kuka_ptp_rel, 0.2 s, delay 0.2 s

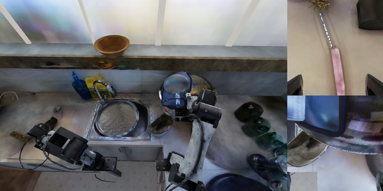R joints -22 64 91 -92 -11 -19, 196 -273 314, 47 2 -88, 0 -100 -2, 98. L joints 70 84 42 -7 -5 2, 114 585 85, 15 64 -76, 94 -32 -9, 72. Camera -122 -49 887, 62 1 -79, 2 -100 0

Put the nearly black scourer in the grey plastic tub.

L: PTP_REL {A1 -0.01, A2 3.52, A3 5.56, A4 -4.70, A5 2.41, A6 7.43}
L: GRIP(80.3)
